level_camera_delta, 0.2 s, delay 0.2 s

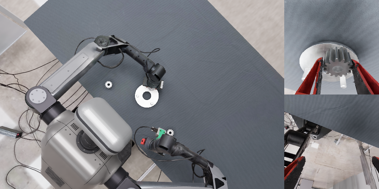R 51 1119 -222, -21 95 -24, 90 9 -42, 99. L 60 1261 92, -6 98 -21, 98 1 -19, 42. Camera 1303, 1 100 4, 100 -1 0

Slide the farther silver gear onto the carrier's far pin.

L500506499500500499487
